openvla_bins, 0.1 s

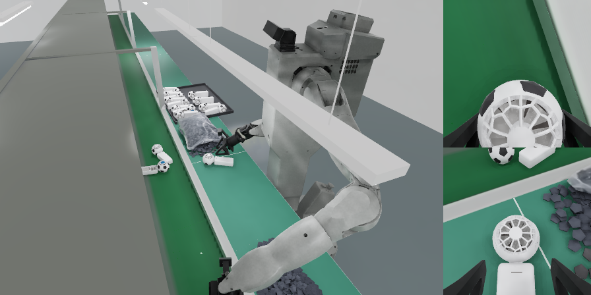R -23 16 1520, -79 49 37, 4 -56 83, 60. L 14 516 944, -2 52 85, 100 -2 4, 69. Camera 965, 0 -83 -56

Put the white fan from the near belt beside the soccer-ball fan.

126 123 134 129 127 127 175 127 119 124 128 125 125 82
